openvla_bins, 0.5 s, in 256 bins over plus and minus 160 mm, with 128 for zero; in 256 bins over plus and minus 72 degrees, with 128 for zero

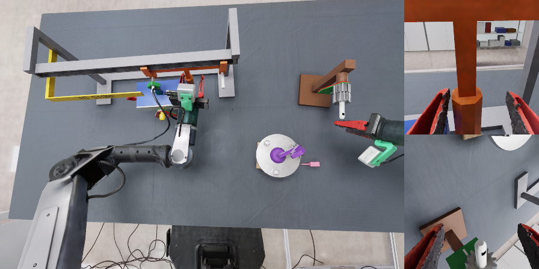R 397 -24 517, -46 -15 87, -83 -28 -49, 63. L -27 -163 555, 12 -97 20, 99 11 -6, 51. Camera 717, -7 -15 -99

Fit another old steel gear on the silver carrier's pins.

129 126 126 130 129 127 166 128 128 128 128 128 128 131
